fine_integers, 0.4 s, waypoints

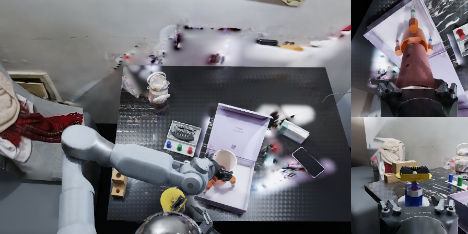R 238 -53 64, 63 75 -19, 77 -64 2, 76. L 392 -193 232, 43 -47 -77, 73 68 0, 82. Camera -31 -5 1344, 49 0 -87, 3 -100 1
23764,-5300,6374,-18835,-8997,-15682,7596,39190,-19341,23158,9926,22748,-3642,8168

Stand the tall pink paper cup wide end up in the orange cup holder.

24185,-5149,5200,-18835,-9045,-15298,7590,39182,-19349,23160,9913,22758,-3640,7510
